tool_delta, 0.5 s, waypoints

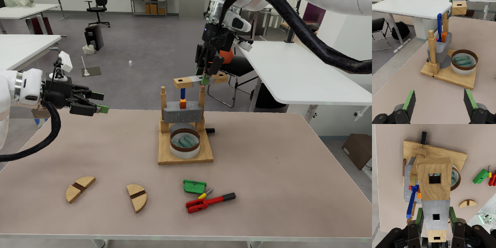R 59 286 625, -24 97 -10, 35 -1 -94, 41. L -244 343 548, 79 44 42, 47 0 -88, 81. Camera 563, 2 61 79, 100 -3 0

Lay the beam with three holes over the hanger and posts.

R470454509506500521460 L500500500500500500501
